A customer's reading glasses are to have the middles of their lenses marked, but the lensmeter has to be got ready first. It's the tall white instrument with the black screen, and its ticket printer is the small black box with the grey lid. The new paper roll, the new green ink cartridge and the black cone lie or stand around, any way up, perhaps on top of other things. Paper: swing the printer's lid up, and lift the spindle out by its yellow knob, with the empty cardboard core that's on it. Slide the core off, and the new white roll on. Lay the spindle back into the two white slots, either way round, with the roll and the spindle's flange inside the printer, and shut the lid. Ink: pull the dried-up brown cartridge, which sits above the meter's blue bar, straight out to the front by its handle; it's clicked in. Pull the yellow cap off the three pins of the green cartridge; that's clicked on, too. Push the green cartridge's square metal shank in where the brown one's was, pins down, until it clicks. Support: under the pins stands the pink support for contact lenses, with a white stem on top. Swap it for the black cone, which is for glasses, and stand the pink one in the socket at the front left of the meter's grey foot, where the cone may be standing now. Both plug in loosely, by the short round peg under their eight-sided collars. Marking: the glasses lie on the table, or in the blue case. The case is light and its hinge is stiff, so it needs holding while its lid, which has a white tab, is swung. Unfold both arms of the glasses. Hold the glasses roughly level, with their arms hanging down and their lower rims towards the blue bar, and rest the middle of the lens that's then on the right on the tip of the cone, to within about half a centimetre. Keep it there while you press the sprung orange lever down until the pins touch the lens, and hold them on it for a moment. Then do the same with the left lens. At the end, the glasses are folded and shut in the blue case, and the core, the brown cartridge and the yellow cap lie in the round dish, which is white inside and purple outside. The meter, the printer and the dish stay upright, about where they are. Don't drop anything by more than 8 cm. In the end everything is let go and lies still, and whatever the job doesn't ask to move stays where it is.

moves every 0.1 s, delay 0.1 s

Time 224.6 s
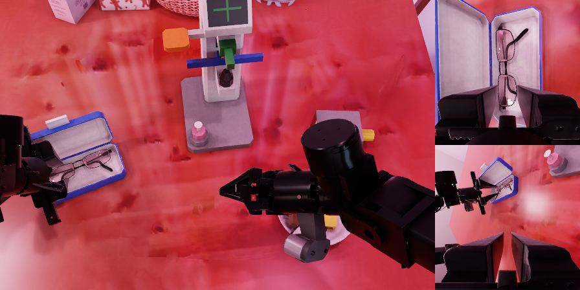C562 R504641305417552522556577529010 L431673329515587546536539415028

L501502498
L500501498
L500501499
L500502498
L501502498
L501502498
L500502498
L500502498
L500501498
L501502498
L500502498
L500501498
L500502498
R492506496498495499500 L501495498
R485513492497491498500 L501488497
R477518488496486497500 L502479495
R473520487497484497500 L503475494
R480514491498488498500 L503482495
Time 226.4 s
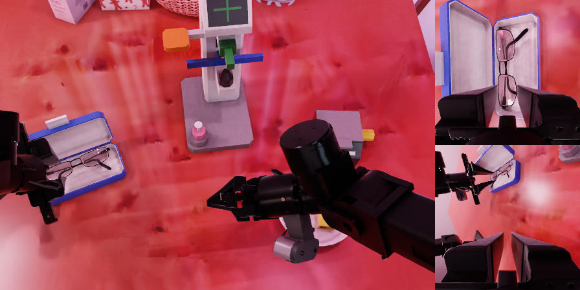C562 R497647301417556507555577532010 L432667328515588546536539415028

R480514490497488498500 L507485487500501499490
R475517489497486497500 L512482479500502500490
R480515489497488498500 L510486482
R481516489497488498500 L511495485499507500490
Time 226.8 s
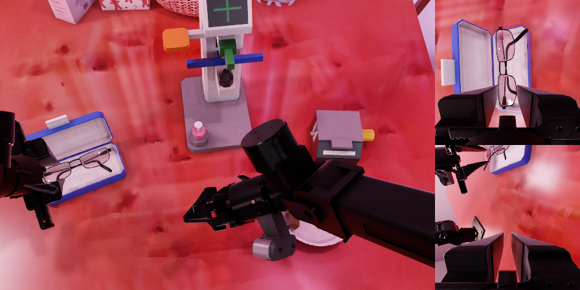C562 R489654297419558492552577537010 L435660323516587546533540414028

R476518488497486497500 L514500486499513501490
R481516489497489498500 L512500490500512501490
R487512491498491498500 L513501491501515501490
R487511494498492498500 L515501490501518502490
